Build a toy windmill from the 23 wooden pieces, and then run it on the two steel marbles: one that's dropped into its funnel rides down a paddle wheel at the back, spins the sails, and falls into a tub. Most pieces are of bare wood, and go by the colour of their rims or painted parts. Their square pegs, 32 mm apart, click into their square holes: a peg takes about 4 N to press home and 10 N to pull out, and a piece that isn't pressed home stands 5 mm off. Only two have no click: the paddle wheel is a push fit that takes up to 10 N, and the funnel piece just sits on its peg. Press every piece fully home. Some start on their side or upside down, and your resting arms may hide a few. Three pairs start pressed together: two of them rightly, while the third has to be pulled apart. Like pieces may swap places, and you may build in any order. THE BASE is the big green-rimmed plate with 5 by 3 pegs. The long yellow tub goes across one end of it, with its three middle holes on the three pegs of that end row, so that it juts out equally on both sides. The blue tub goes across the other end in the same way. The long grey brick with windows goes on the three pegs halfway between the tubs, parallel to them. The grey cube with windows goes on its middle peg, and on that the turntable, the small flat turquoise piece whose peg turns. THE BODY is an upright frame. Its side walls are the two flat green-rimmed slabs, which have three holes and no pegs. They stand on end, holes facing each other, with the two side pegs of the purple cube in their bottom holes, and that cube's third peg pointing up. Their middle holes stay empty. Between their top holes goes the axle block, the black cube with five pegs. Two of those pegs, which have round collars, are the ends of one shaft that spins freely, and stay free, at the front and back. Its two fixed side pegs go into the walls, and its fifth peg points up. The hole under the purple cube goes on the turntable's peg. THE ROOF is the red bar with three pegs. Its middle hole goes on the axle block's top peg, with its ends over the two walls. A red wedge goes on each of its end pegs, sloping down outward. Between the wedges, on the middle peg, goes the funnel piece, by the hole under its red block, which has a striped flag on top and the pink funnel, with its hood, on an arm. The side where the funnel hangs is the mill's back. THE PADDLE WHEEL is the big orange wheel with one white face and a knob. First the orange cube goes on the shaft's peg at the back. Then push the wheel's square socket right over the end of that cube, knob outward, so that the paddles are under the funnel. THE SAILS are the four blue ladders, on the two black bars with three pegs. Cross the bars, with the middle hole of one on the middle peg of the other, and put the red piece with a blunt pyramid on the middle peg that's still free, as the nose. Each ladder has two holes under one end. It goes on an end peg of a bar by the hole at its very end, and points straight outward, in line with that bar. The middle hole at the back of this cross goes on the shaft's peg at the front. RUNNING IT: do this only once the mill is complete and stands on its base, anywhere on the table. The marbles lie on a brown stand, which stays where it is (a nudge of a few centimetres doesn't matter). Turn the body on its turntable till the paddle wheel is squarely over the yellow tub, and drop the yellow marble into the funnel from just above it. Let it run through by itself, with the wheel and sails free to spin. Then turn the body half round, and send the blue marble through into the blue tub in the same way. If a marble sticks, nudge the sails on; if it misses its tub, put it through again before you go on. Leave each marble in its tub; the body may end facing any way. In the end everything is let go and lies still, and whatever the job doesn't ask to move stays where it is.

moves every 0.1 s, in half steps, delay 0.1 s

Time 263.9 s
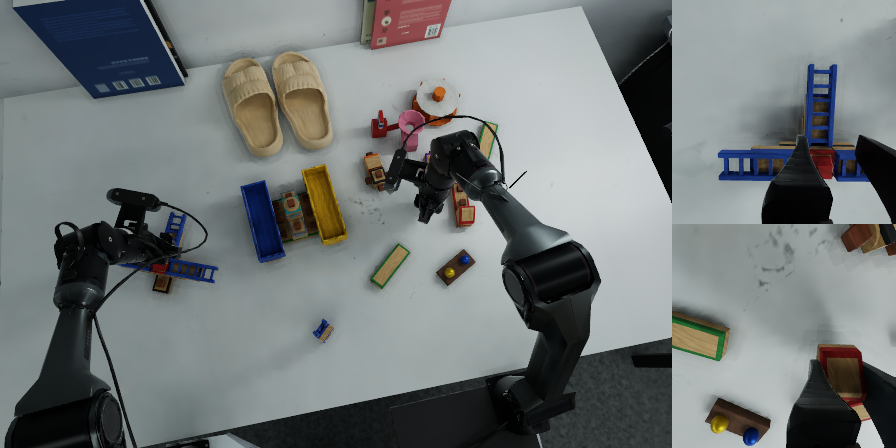C573 R547727328499600498537502593031 L417715305506596527598500480047

R497478503
R497478503
R497478503
R497482503
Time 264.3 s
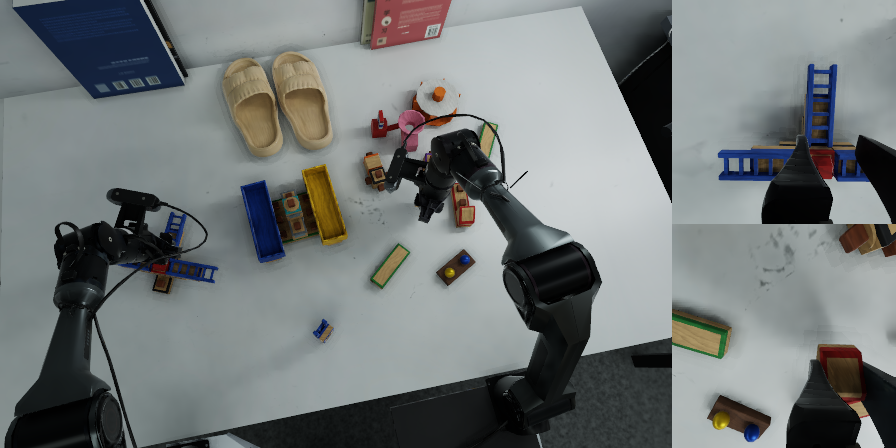C573 R547725328499600498537502593031 L417715305506596527598500480047

R499488501
R500494500
hold
hold
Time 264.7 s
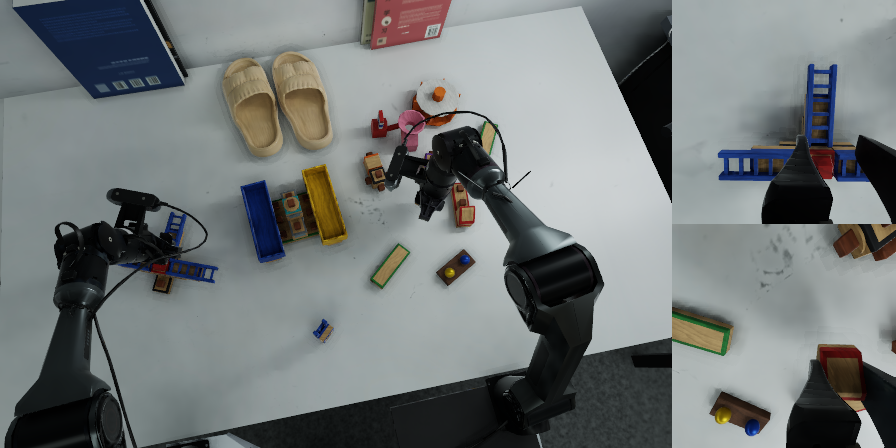C573 R547724328499600499537501593031 L417715305506596527598500480047

hold
R510498504501516501490
R520496508501532501490
R526496510501544501490
R532498513500548500490
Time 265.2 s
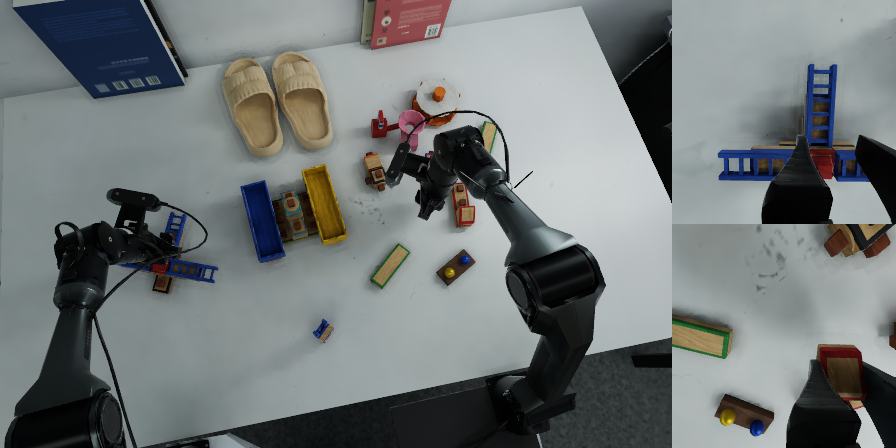C573 R547723329499600499545501589031 L417715305506596527598500480047

R533498512500550500490
R533496514501550501490
R533496514501550501490
R533494514501548501490
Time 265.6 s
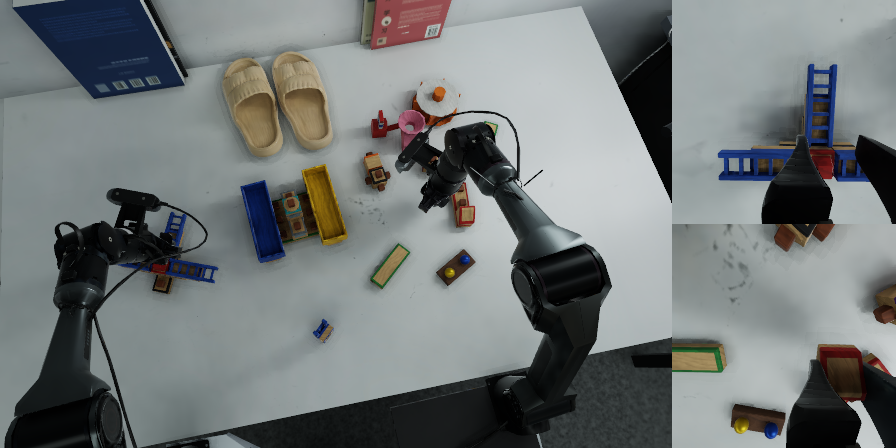C573 R552722330499600499567502574031 L417715305506596527598500480047

R533494514503548500490
R533494514503548500490
R534494513503550500490
R534494513503550500490
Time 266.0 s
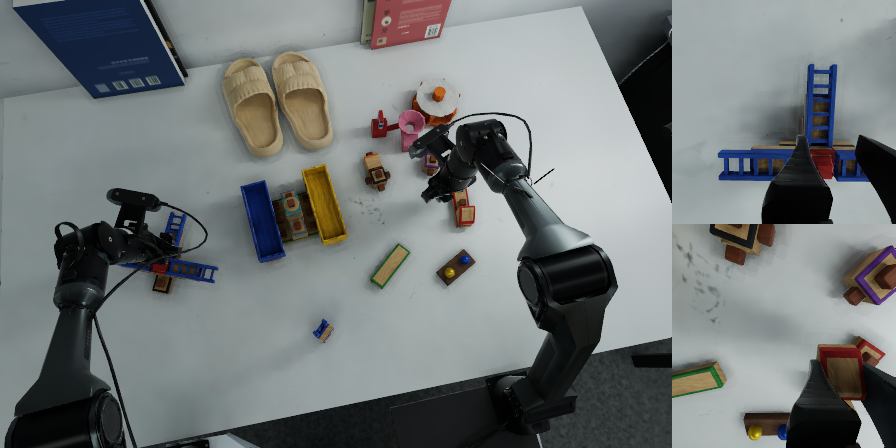C573 R556721332498600500584502554031 L417715305506596527598500480047

R536494514504550501490
R534494513503548503490
R534494513501548501490
R534496513501548501490
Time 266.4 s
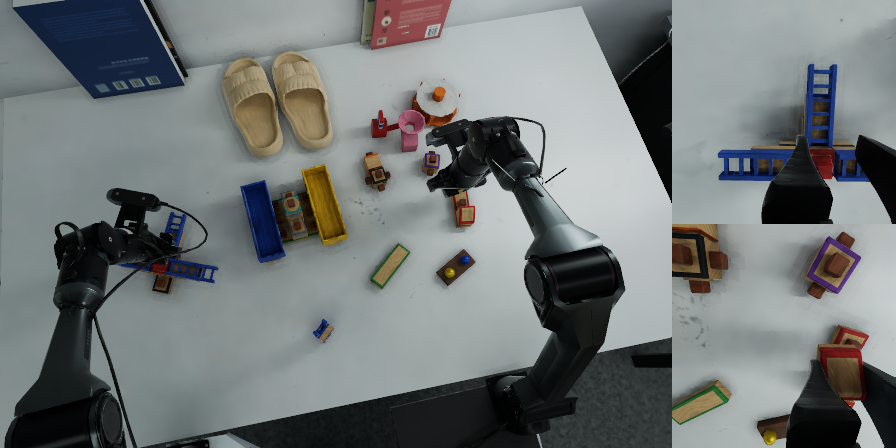C573 R560720333498600500595502532031 L417715305506596527598500480047

R529504510503536500490
R524512509503524500490
R520516505501516499490
R520520505501514499490
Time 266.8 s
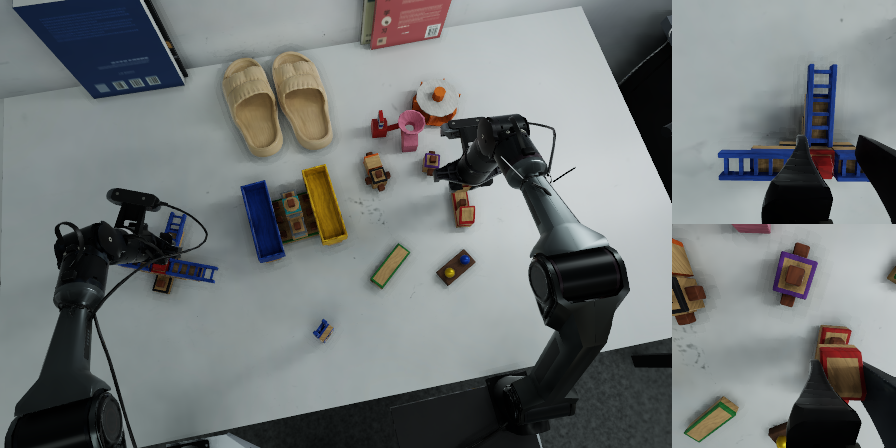C573 R563720334498600501599502512031 L417715305506596527598500480047

R517522502500510500490
R516524501499506499490
R513526501
R511524500
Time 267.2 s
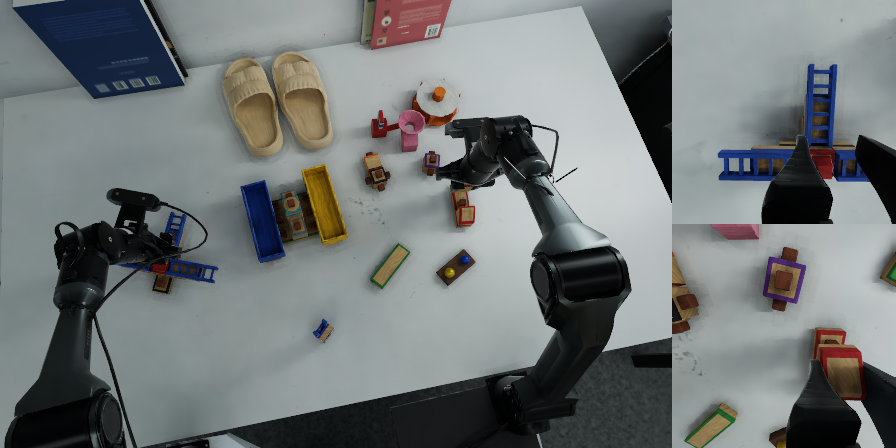C573 R564721335498600502600502507031 L417715305506596527598500480047

R511524500
R511522500
R511520500
R510518498
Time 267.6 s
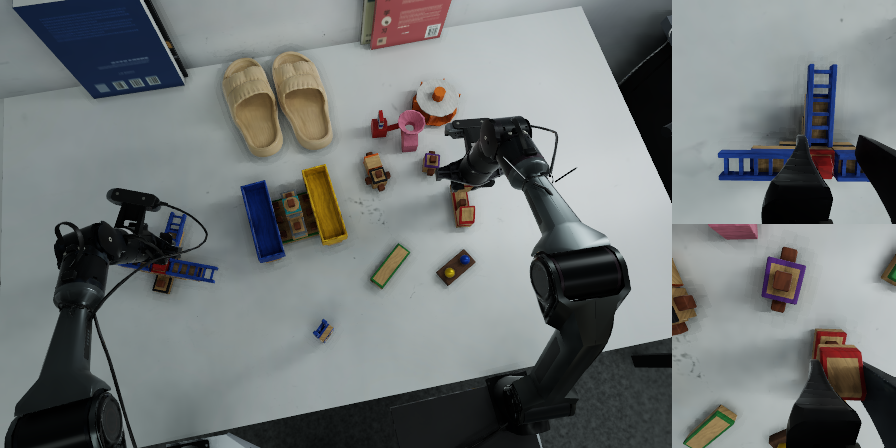C573 R564721335498600502600502507031 L417715305506596527598500480047

R510518498
R508516500
R506510500
R503504500
